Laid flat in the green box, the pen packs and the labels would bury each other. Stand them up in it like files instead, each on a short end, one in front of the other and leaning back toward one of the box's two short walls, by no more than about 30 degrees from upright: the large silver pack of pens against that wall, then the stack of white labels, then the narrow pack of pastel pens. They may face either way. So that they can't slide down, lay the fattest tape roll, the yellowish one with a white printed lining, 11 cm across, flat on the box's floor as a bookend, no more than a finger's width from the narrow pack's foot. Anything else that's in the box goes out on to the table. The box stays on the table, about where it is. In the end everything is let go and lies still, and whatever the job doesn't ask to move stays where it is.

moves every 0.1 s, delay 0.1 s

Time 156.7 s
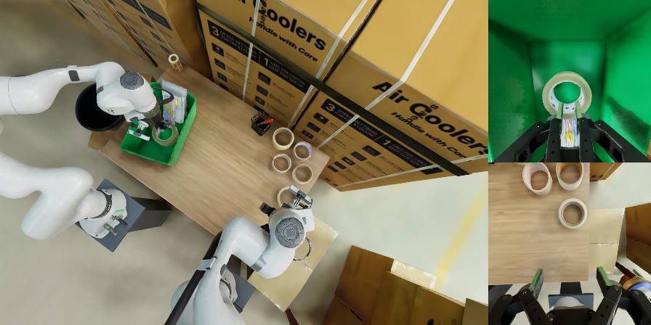C580 R535741242506599509583500444085e462638146 L409776335495599486406500533019e303678308

hold
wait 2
L501508501
L501516501
L502527501
L502537501500499500500
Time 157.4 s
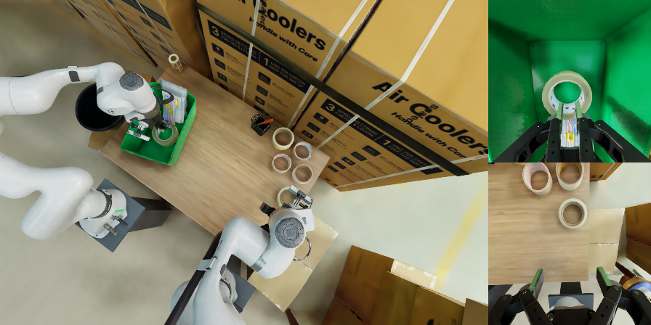C580 R535741242506599509583500444085e462638146 L409777335496599487406500534019e303679308

L504538503502499500500
L506536505503498500500
L508527510505497499500
L509520514507497498500
L510512518508497498500
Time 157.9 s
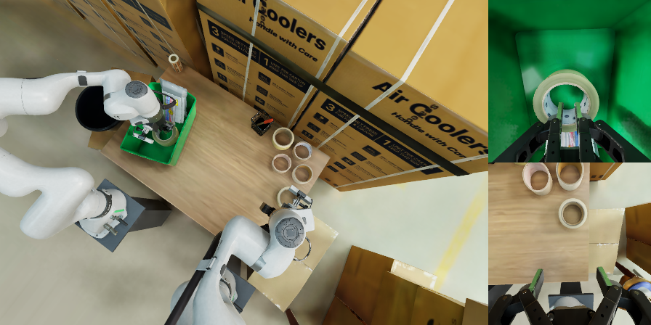C580 R535741242506599509583500444085e462638146 L410789337497600491406501535019e304681311

L509507521509497498500
L509505522509497498500
L509504523509496498500
L508504523508496498500
L508504523507496499500
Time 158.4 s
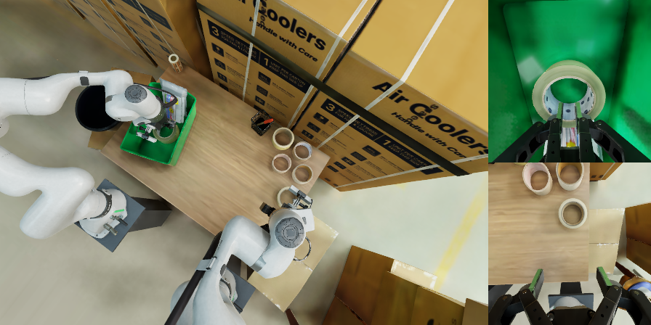C580 R535741242506599509583500444085e462638146 L413790344502600502407501536019e305682312

L507504522506497499500
L507503521505497500500
L506503519504496500500
L505503517503496501500
L503503513503496501500
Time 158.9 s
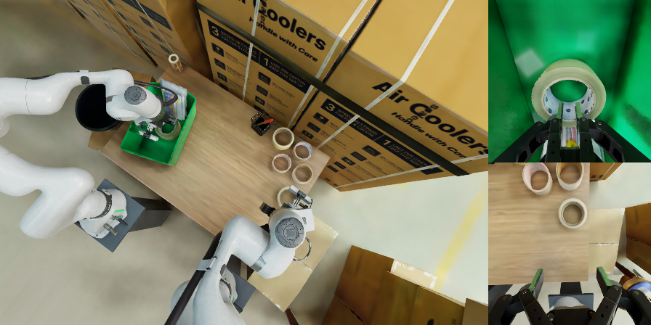C580 R535741242506599509583500444085e462638146 L415791348504600508407501536019e305682312

L502502511502496501500
L501496507502497501500
L499491504501497501500
L498477500501497501500
L496465497501497501500
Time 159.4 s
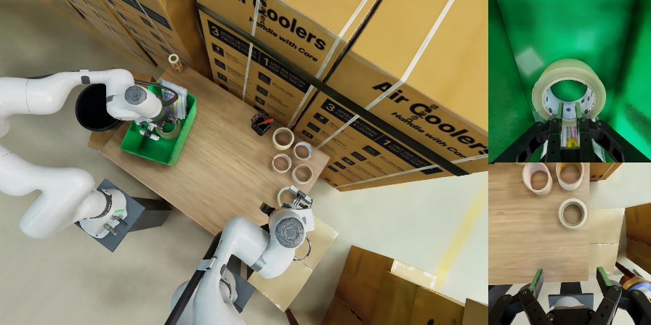C580 R535741242506599509583500444085e462638146 L415790349505599509407501536019e305682312

L492449492501496502525
L486439489500497504525
L482430486500498505522
L481426484500499506513
L481423482499499506505
